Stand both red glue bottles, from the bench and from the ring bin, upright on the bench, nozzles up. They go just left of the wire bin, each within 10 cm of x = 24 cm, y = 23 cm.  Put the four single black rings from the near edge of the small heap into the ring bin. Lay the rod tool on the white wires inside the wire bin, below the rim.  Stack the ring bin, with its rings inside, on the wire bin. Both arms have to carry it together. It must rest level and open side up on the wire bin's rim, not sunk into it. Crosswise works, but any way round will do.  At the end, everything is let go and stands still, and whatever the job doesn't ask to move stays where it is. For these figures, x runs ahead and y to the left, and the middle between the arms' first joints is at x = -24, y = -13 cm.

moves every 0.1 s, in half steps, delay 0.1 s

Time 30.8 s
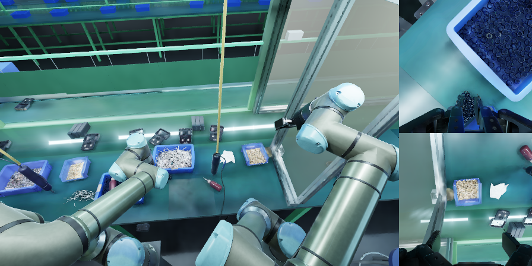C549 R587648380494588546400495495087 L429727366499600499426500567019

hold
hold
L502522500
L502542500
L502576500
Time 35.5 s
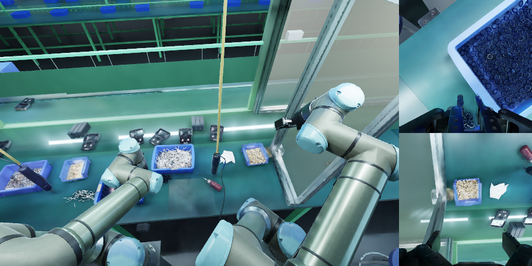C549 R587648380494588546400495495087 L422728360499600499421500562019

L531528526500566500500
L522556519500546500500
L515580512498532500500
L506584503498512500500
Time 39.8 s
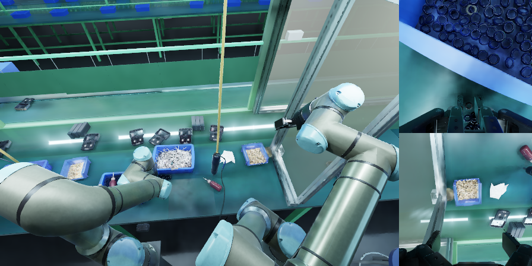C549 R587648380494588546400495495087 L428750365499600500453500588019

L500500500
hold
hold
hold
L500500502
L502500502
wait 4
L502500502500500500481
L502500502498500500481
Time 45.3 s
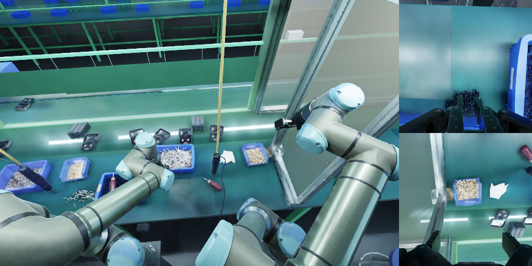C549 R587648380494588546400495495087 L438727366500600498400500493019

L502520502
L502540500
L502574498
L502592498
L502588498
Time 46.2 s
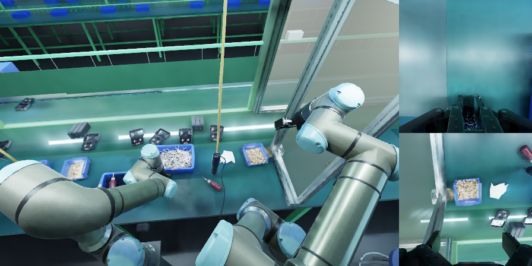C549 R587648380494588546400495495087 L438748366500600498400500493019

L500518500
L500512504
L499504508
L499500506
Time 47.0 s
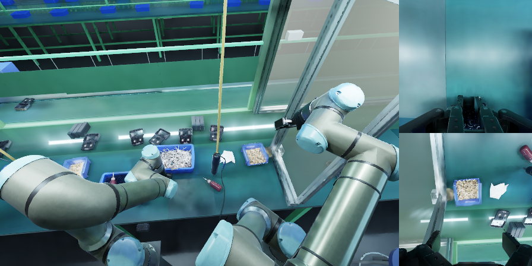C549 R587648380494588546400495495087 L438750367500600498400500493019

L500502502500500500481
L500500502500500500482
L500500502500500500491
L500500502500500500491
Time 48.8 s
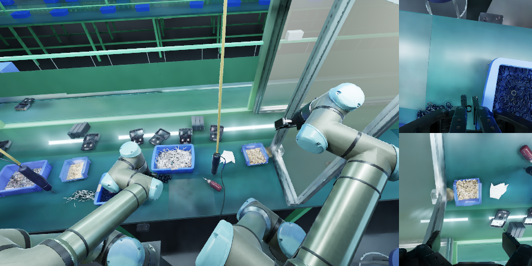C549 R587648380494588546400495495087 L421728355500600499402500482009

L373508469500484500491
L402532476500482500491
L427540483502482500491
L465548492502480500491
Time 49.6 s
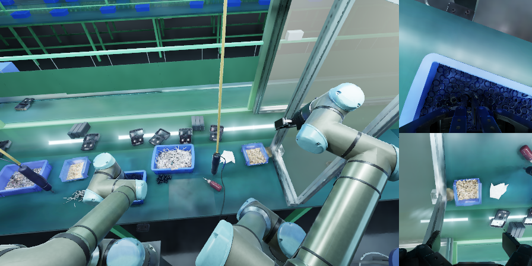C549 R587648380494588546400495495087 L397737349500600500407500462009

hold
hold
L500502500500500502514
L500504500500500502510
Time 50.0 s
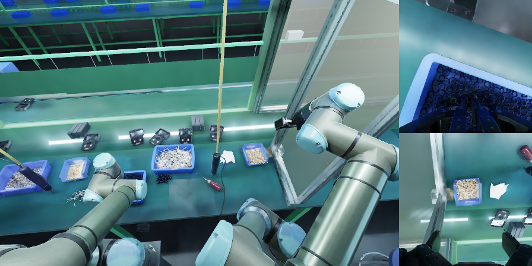C549 R587648380494588546400495495087 L397737349500600500407500462009

L504480500500494500510
L504456500500486498500
L529440512500480498500
L550446518498480500500
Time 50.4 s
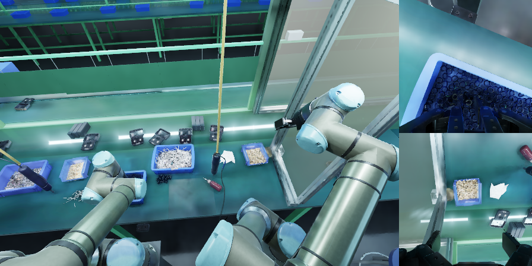C549 R587648380494588546400495495087 L397732349500600500410500457019

L594460536498482500500
L620472545498482500500
L641490553500484500500
L641498551500486500500
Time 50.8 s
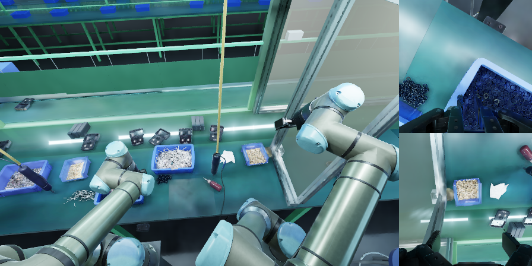C549 R587648380494588546400495495087 L415725356500600499416500446019

L633508550500490500500
L625510547498490500500
L594512536498494498500
L572508525
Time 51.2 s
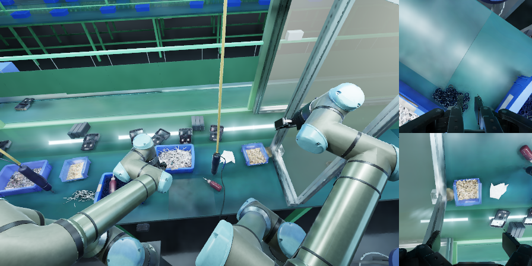C549 R587648380494588546400495495087 L438726365500600498420499441019

L533504512
L515500506
hold
hold
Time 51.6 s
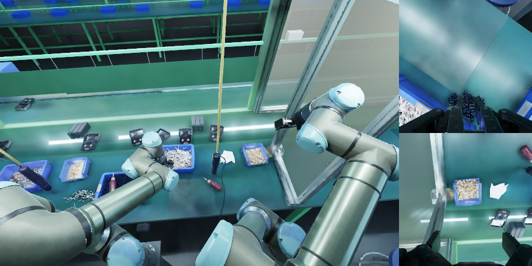C549 R587648380494588546400495495087 L445727367501600498420500440019

L500520500
L500542498
L500576498
L502592498
L502586498
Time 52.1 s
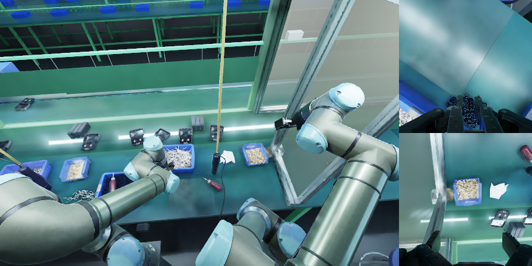C549 R587648380494588546400495495087 L445736367501600499420500440019

L502570496
L502544498
L502530498
L500516498
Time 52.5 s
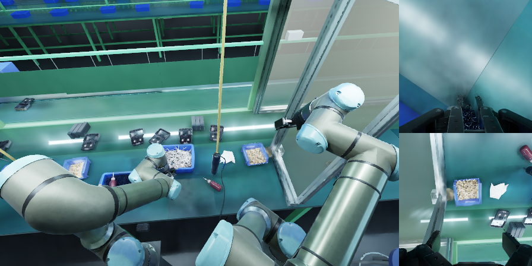C549 R587648380494588546400495495087 L445748367501600498420500440019

L500516498
L498512502
L495508505
L496502503
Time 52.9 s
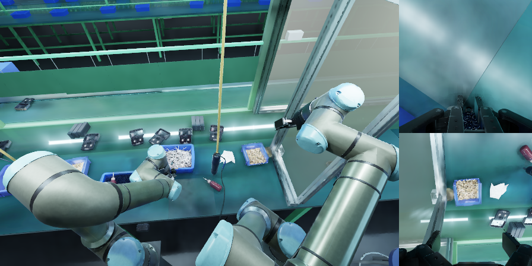C549 R587648380494588546400495495087 L445750367501600498420500440019

hold
hold
hold
L500500500500498500481
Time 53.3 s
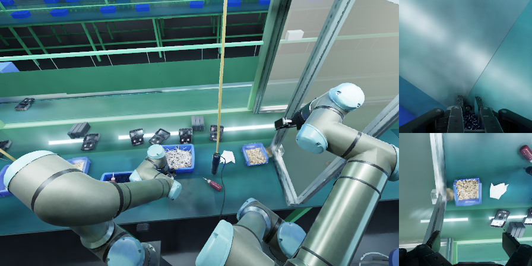C549 R587648380494588546400495495087 L445750368501600498420500440019

L498500502500498500481
L498500502502498500482
L500500502502500500490
L500500500500500502490
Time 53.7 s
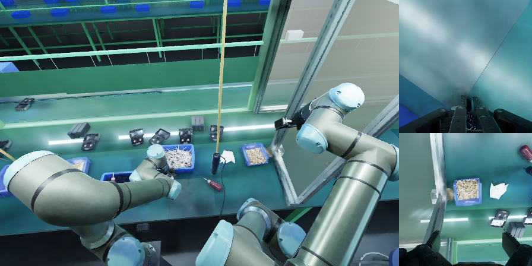C549 R587648380494588546400495495087 L445750368501600499420500439010

L500500500500500502490
hold
hold
hold
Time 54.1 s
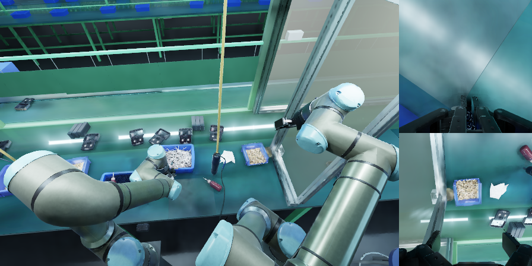C549 R587648380494588546400495495087 L445750368501600499421500439010

hold
L505484493498508500490
L508466485496514498490
L498446480496520498490
L483438478496520498490
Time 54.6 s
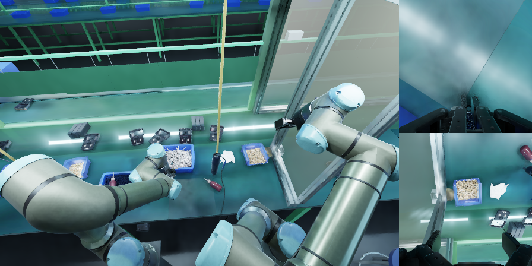C549 R587648380494588546400495495087 L445747366501600497417499444010

L449430476496520498490
L425426473496520498490
L399432470496522498490
L389438471496522498490
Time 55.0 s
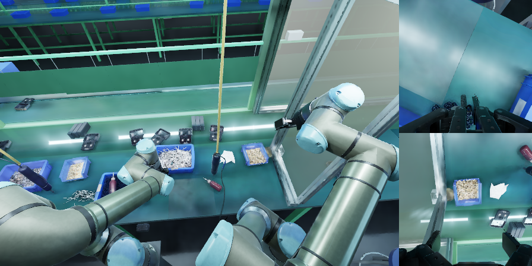C549 R587648380494588546400495495087 L435734361501600494411499455010

L374460473496520498490
L368476476496518500490
L374500479496522500490
L383512482496526498490
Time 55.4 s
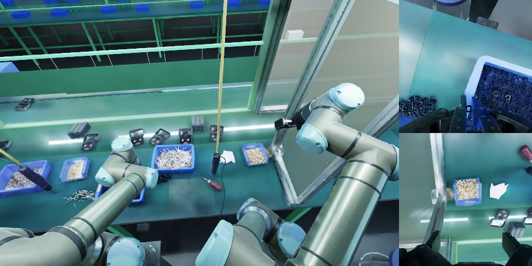C549 R587648380494588546400495495087 L412727356502600492405499468010

L415528488494528497490
L436536492494526497490
L470542496494524499490
L484544498496524498490
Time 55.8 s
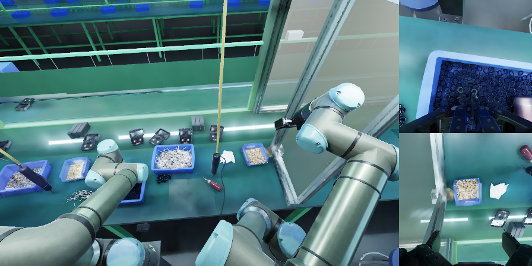C549 R587648380494588546400495495087 L397732354501599488401499484010

L498528498498516500490
L500512500498506500490
hold
hold
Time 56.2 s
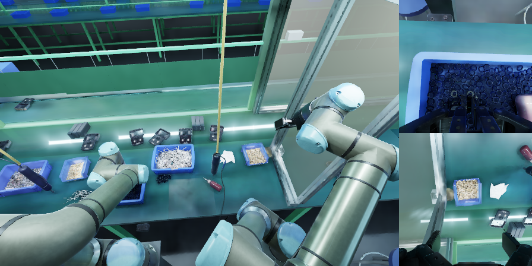C549 R587648380494588546400495495087 L396737353501599486400500493010

hold
hold
R486518496498494500467 L500502500500500500514
R473536493498490502467 L500502500500500500509
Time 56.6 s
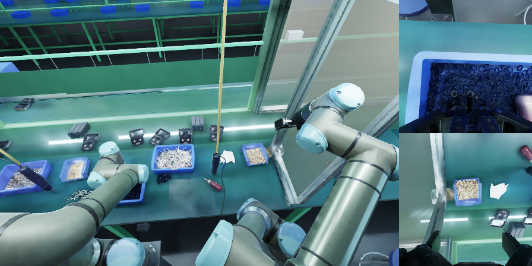C549 R587648379493588546400495495087 L396737353501599486400499492010

R445570485496480502469 L498480500502500498509
R430588479496474503484 L498456500504500498500
R412612475494466503500 L478428501506500497515
R409618473491464505500 L460418501508500499515
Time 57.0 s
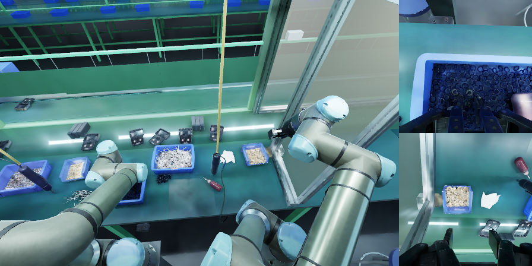C549 R577661377486590542402494482055 L396732354501599487400500493019

R405624472492462503500 L421414503508500497514
R407624473491462505500 L399416504508500497500
R409626473493462505500 L373438505510500497500
R409626473491462505500 L365458504510500497500
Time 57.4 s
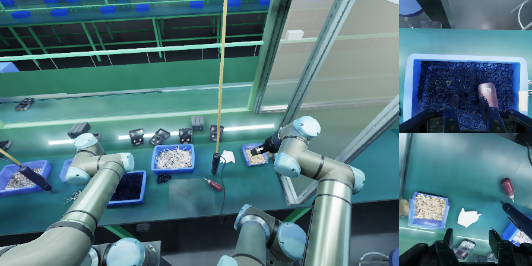C549 R559684372475591533409489460055 L381717354503600493400503493034

R409626473492462503500 L371496505515500496500
R407626473492460503500 L383518504517500494500
R405624472491460505500 L427542501517500494500
R403622472491460505500 L460546501515500494500
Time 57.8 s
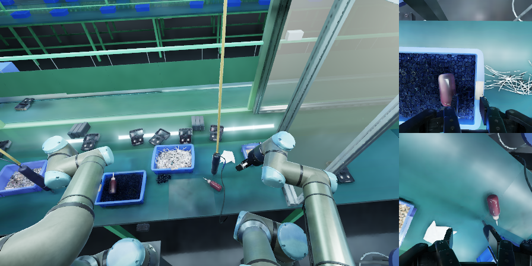C549 R542708367466592521422485439055 L359716355506600502400506493034

R407610473491464505500 L490530501508500497500
R413598473492466503500 L494512499
R434570480494474503500
R451550486496482502500
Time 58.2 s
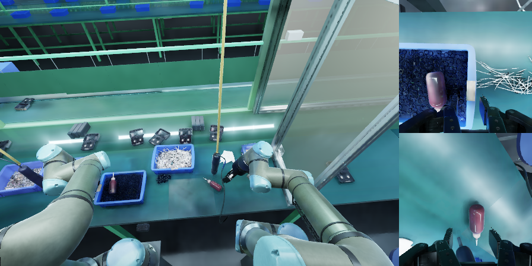C549 R526727362460591507438479424055 L356721355508599507401508494034

R477522493498492502500
R488510497
hold
hold
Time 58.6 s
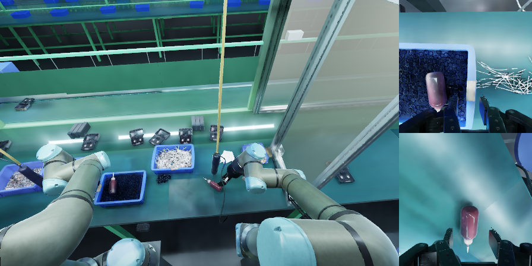C549 R521732361459591503443477421055 L356721355508599507401508494034

hold
R490522501
R478544501
R468568498
R466574498
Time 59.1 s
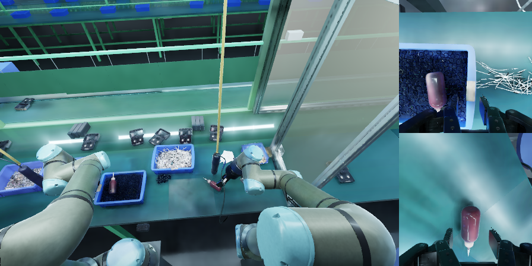C549 R519736361459591504443478421055 L356721355508599507401508494034

R474564497
R480548498
R490522499500500500460
R494510497500500500460
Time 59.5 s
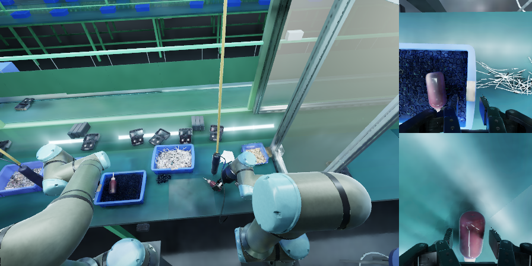C549 R514747361459591504443477421054 L356721355508599507401508494034

R498502498500500500460
R498500498500500500462
R498500498500500500463
R500500498500500500463
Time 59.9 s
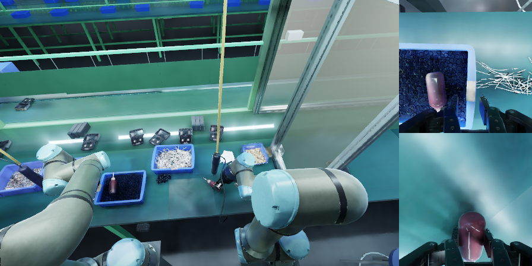C549 R514747361459591504443478421037 L356721355508599507401508494034

R500502498498500500463
hold
R523498497
R543494495
R584488492
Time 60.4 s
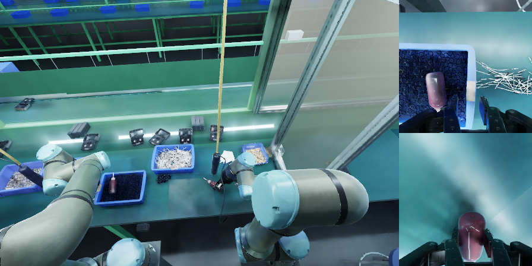C549 R516747361459591503443477421037 L356721355508599507401508494034

R606484491
R628472487
R631466485
R625444481
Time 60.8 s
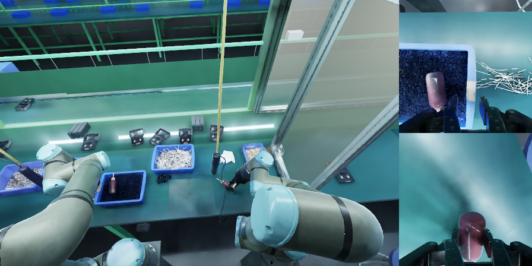C549 R536744359459591503443477421037 L356721355508599507401508494034

R617430480
R591400479
R569386478502502498490
R531368476
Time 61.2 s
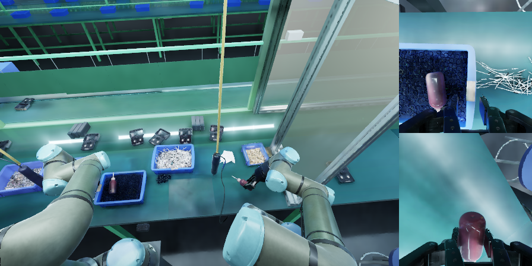C549 R555729354459591503443476421037 L356721355508599507401508494034

R511364477502504500490
R489362476
R485364476
R473366475500504498490
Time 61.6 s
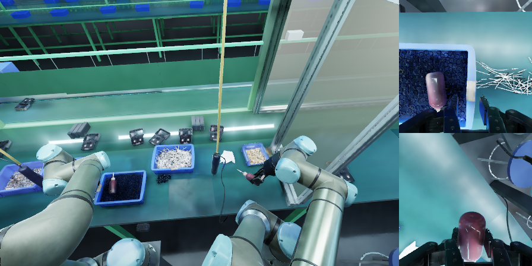C549 R557704350459591504442477422037 L356721355508599507401508494034

R465368474
R443378473500506500490
R427386471500506500490
R401416472500508500490
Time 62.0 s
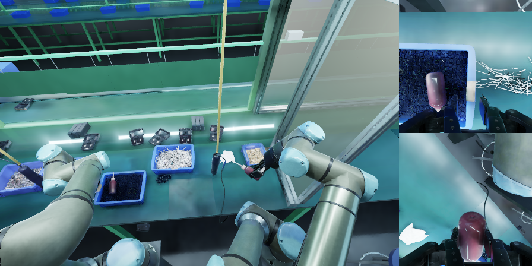C549 R549681345459591505439477424037 L356721355508599507401508494034

R385440472500508500490
R370484478502508500490
R367508482502508500490
R364536488500508500490
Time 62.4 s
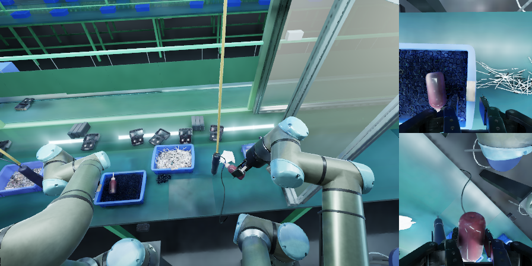C549 R527672340460591508435478427037 L356721355508599507401508494034

R368544490498508500490
R370556492498508500490
R374560495500508500490
R375566497500508500490
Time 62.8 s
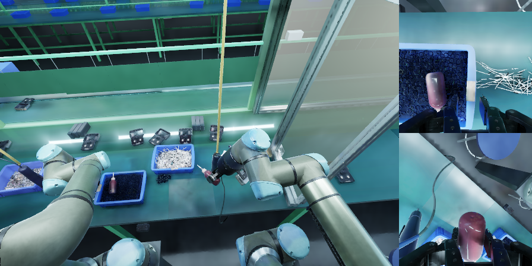C549 R503680339460591510432477430037 L356721355508599507401508494034

R377568497500508500490
R379572500500508500490
R379574500500508500490
R381576502500508500490
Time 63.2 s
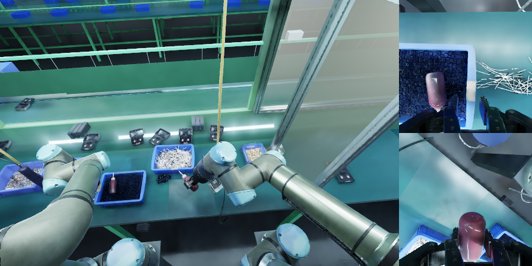C549 R480693338460591512428477434037 L356721355508599507401508494034

R383576504500508500490
R384578506500506500490
R384580506500506500490
R384582506500506500490
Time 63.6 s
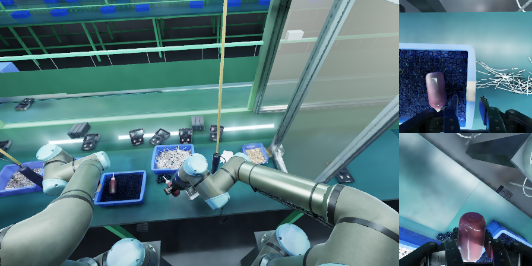C549 R459707339461591513425477437037 L356721355508599507401508494034

R386582506500508500490
R405598507500506500490
R421612505500506500490
R453618502
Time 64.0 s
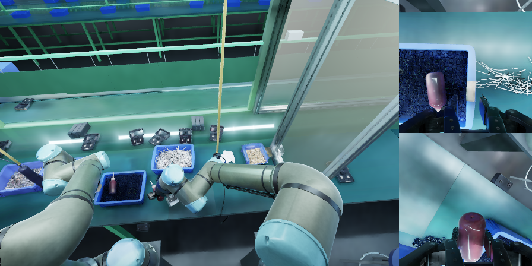C549 R439724340462591515423477441037 L356721355508599507401508494034

R472612501
R492586501
R498562500
R500534500
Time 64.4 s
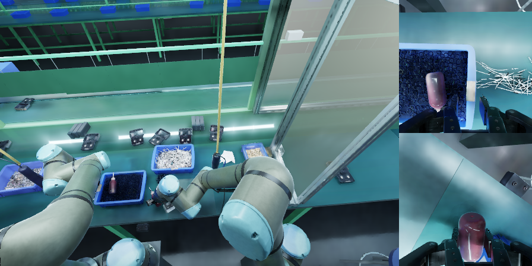C549 R434742340462591515422477441037 L356721355508599507401508494034

R502526500
R500514500
R500508500
hold
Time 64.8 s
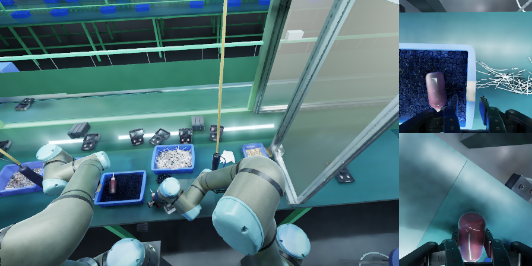C549 R434747340462591515422477441037 L356721355508599507401508494034

hold
hold
hold
R500498500500500500515
R500498500500500500515
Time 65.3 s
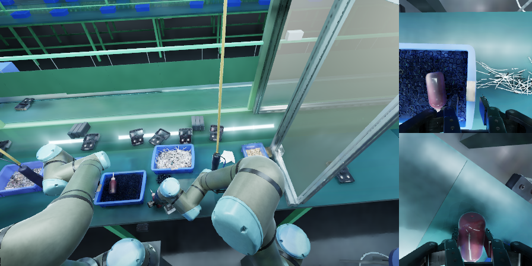C549 R434747340462591515422477441037 L356721355508599507401508494034

R502498500500500500515
R502496500500500500509
R504476498
R508458497
